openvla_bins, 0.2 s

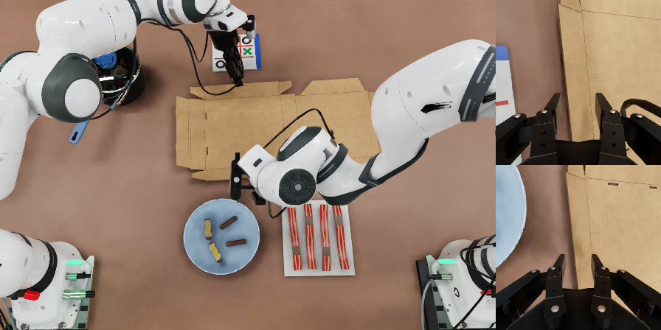R 15 31 1049, -22 -3 98, 3 -100 -2, 40. L -26 -259 1158, 28 70 66, -4 69 -72, 40. Camera 1032, -1 -36 -93

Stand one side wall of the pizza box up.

128 127 127 129 127 128 117 128 128 128 128 128 128 117
